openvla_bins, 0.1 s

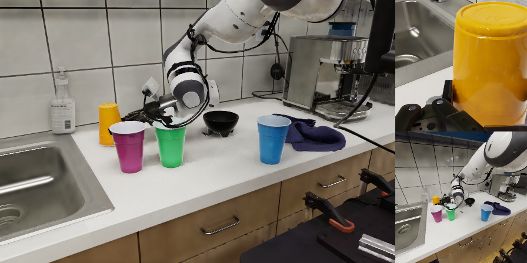R -265 -14 987, -95 31 9, -2 -34 94, 73. Camera 385, 0 -94 -35

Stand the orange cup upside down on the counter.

128 128 128 128 128 128 214
